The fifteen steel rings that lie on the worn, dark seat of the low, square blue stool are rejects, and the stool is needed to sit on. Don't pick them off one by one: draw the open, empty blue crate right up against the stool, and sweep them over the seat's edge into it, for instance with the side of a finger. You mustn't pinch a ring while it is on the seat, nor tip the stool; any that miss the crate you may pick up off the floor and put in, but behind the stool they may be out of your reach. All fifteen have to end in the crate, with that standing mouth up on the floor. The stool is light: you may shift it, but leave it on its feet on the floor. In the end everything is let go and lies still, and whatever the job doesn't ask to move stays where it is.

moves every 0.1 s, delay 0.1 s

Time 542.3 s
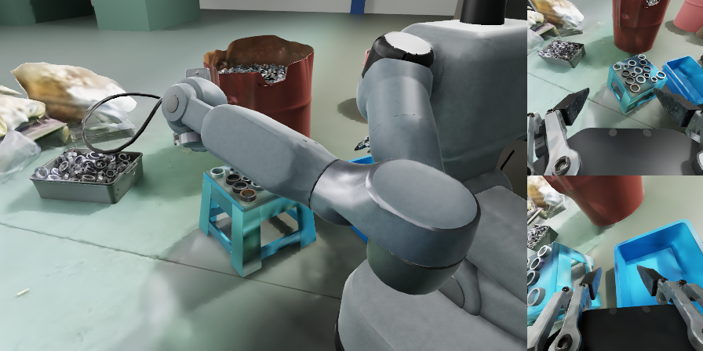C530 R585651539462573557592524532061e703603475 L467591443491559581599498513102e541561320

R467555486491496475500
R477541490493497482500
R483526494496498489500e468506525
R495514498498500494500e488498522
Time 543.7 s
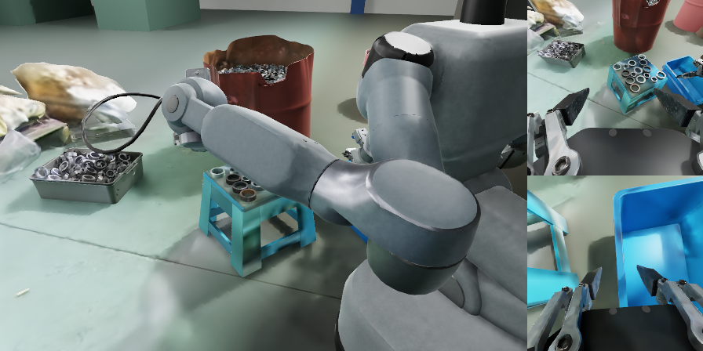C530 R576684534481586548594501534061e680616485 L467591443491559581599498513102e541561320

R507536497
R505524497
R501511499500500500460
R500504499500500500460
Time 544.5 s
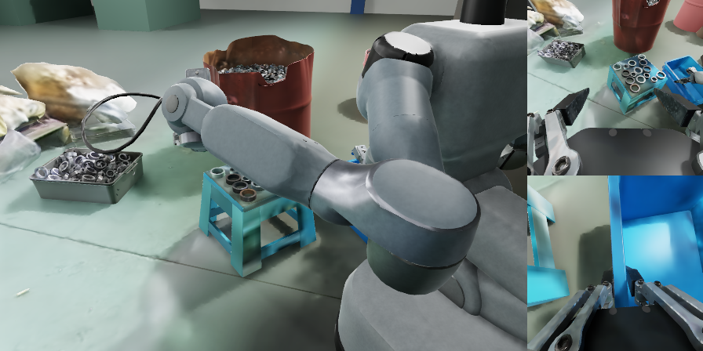C530 R577694533482586548594500534019e680616484 L467591443491559581599498513102e541561320

R500500500500500500481
R497495501
R493490502
R478487507500497501490
R463485512501494502490
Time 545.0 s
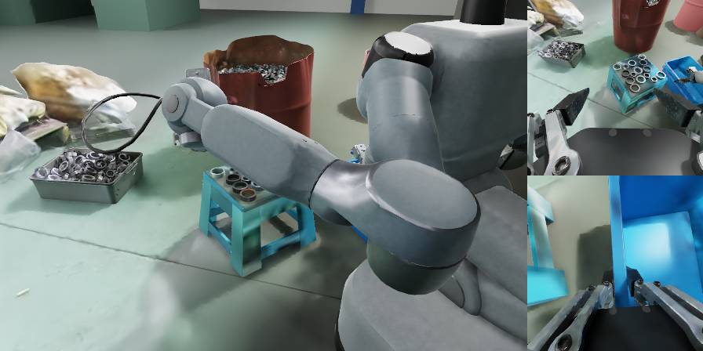C530 R577693534484587547594498535018e676617486 L467591443491559581599498513102e541561320

R448486516501492503490
R441490517500491503490
R440493518500491502490e458496531
R441493518500491502481e458491534
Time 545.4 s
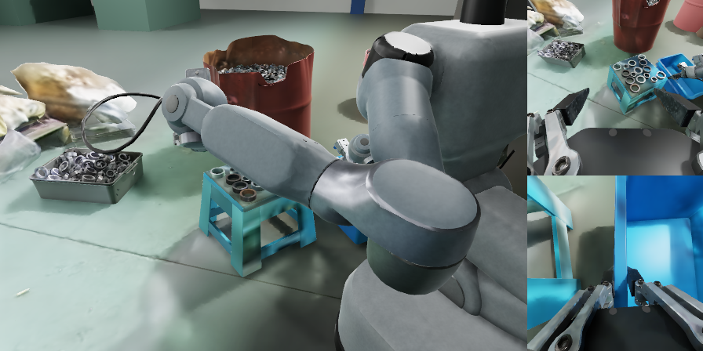C530 R558691540479587545589498545020e664617493 L467591443491559581599498513102e541561320

R443493517501491502481
R446492516501491502479
R460493512501493502479e472487524
R472494509501496502478e482485524
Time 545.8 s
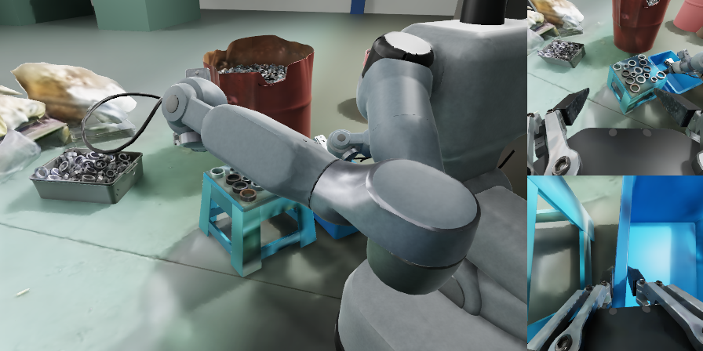C530 R539691546473587542584499555023e651614502 L467591443491559581599498513102e541561320

R484494505
R490494502
R492494500
R492494500
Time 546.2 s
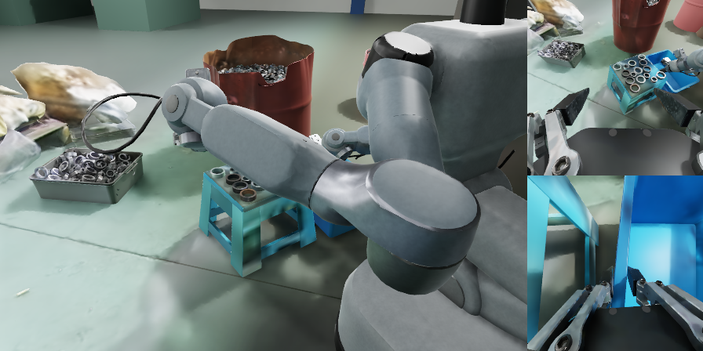C530 R537691547473587542583499556023e647612506 L467591443491559581599498513102e541561320

R492494500
R492494500
R492494500
R494496500
R497498499
R498499499
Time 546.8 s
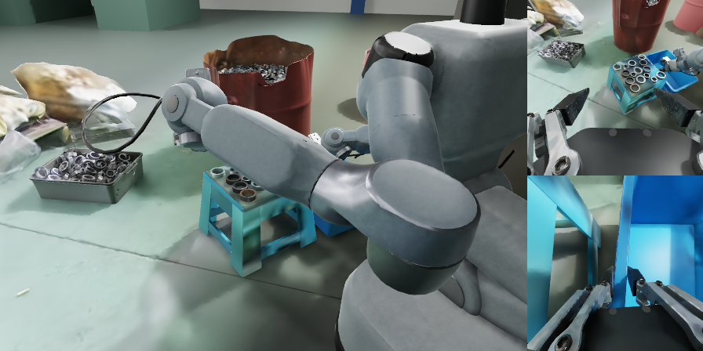C530 R536690547472586542583499556022e647611506 L467591443491559581599498513102e541561320

hold
R494499495498499503490
R490499490496499506490
R484497483488499516490e520494507
R481497477481500525490e532494505
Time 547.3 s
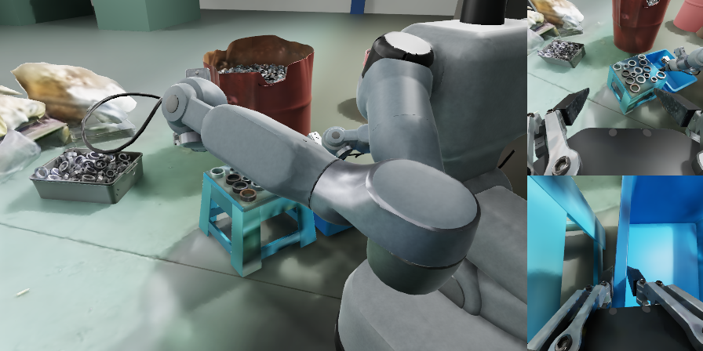C530 R531689544461585536582514556025e650611507 L467591443491559581599498513102e541561320

R485498481484500521475
R489500484488500515472
R489502484492500508470
R491503488497500502469
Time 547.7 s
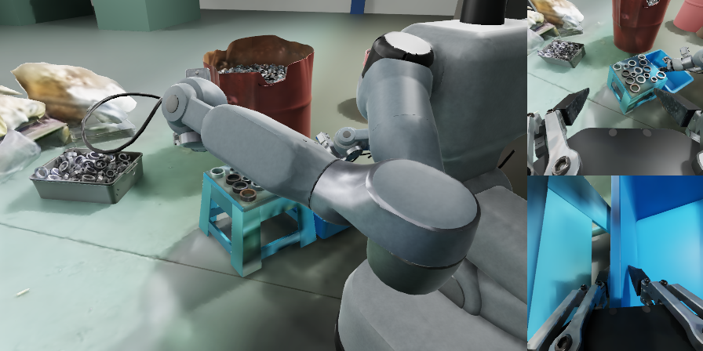C530 R525687539441578522575542552032e657610507 L467591443491559581599498513102e541561320

R491503488498500500469
R490503487498500500469
R494503491
R496502491
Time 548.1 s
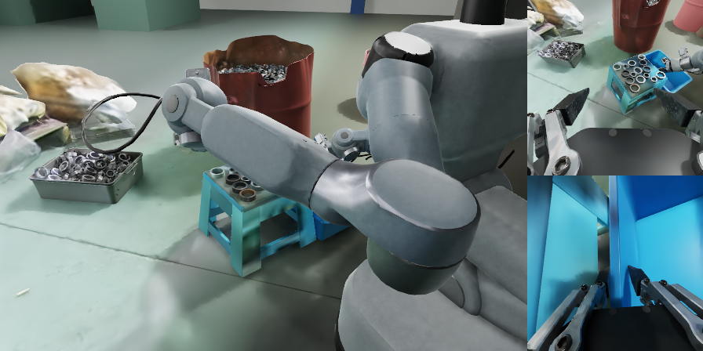C530 R523687538442578523576541551031e656611506 L467591443491559581599498513102e541561320

R497502491
R497502491
R497502491
R497502491
R497502491
R497502491
R497502488 L501508504499501505460
R498502486 L502515507498502511460
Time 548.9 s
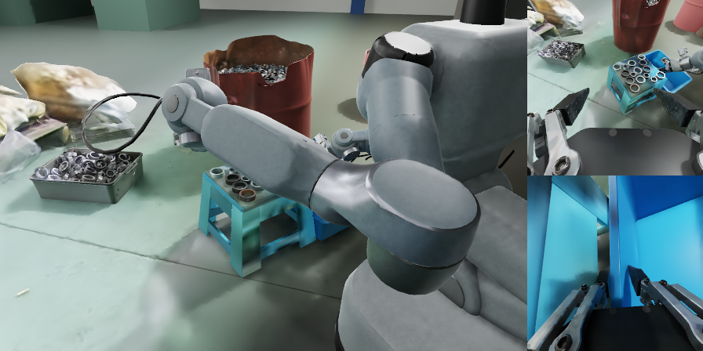C530 R523687538442578523576541550031e655611506 L466593443489559580599501513091e541560320

R499501484 L508529515496505520460e509490496
R500501483 L510540520494506528460e509488496
R500502489498498500514 L518547522493507529460
R501502496498498500512 L519547524493508529473
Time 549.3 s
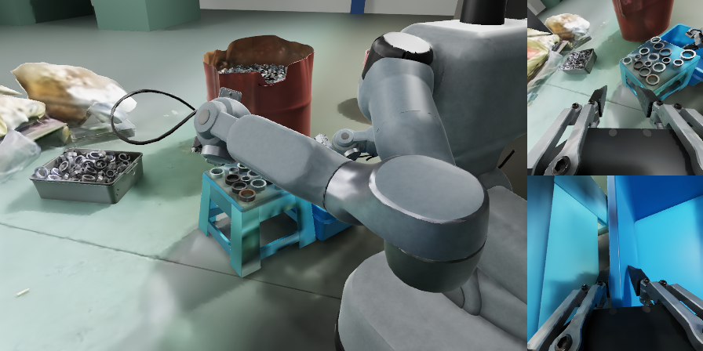C530 R523687537442578523576542550031e656611506 L466607449469557576591542505032e543558319

R503494497499498499510 L519548525493508528488
R506485501500500497500 L519548526494508528500
R507464510502502493500 L520549525494508528500
R508449520504503490500e489486520 L517551523493507528500
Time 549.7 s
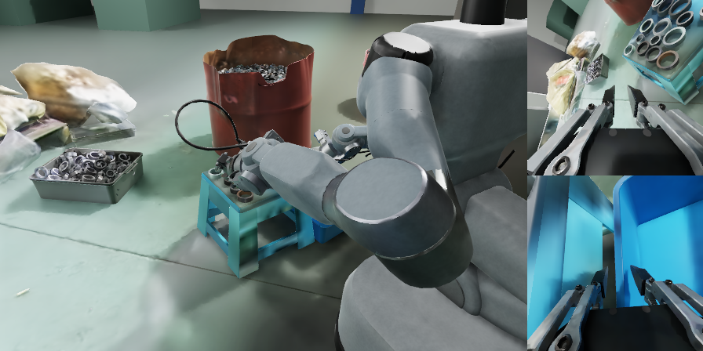C530 R524679537445581523577538551040e653609509 L470624459452547574561579490021e535561322

R498439533506506487500e467481526 L515552522493507528500
R492439540507509483500 L514552522493507527500
R489436535503508487540 L511541516494505520500
R492435531500506491540 L508530511496503513500
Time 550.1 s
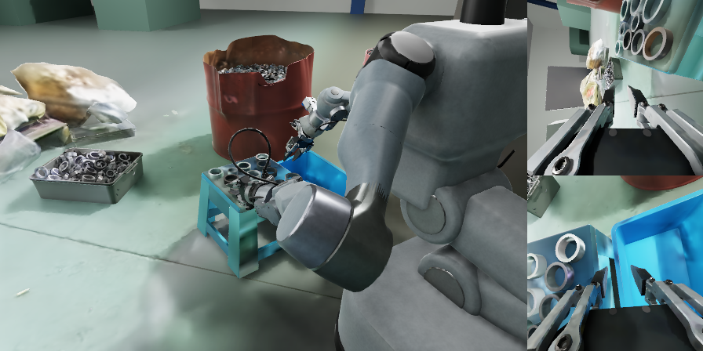C530 R520651549463587533587520545052e640601518 L475642467442533575525594477021e524571329

R498434519494503498540e481464528 L502513506498501507500e512521505
R497430505488500505530e497464529 L501506501e518513498
R503429503487499508518
R500428497486498510508 L498499500
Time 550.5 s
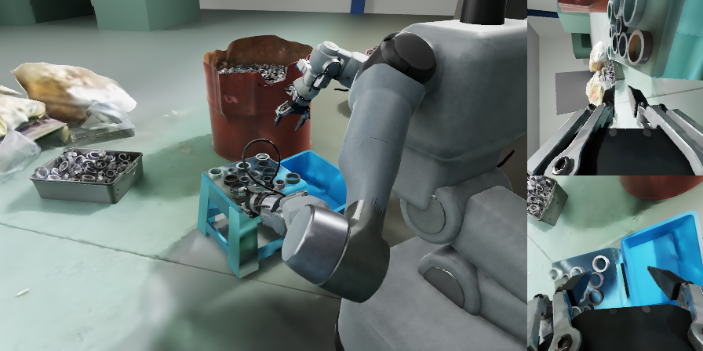C530 R517621550458589518585532541099e632588527 L475645468441531575519595475021e526578331

R501433496485499510500
R501436498486499510500e512466521 Le515507498
R504457502491500506500e513472516 Le518508497
R505476505495501503500 L498500499
